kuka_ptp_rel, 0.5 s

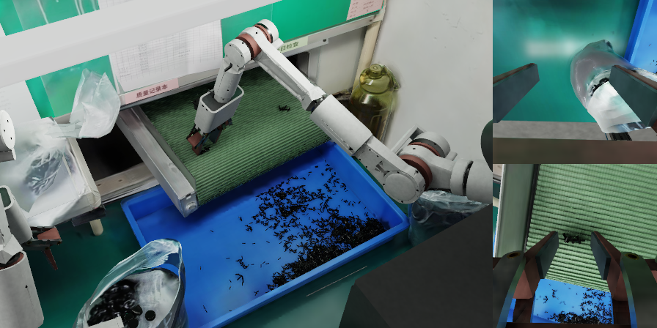R joints 157 -113 -93 -42 -8 91 4, 681 -4 203, 33 9 -94, 27 -96 0, 41. L joints -128 -89 99 -113 -14 150 -20, 473 407 293, 0 -2 -100, 2 -100 2, 78. Camera -44 300 1014, 58 -33 -75, -49 -87 0

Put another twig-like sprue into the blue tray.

R: PTP_REL {A1 0.68, A2 1.38, A3 -3.69, A4 2.54, A5 4.01, A6 -1.68, A7 1.43}
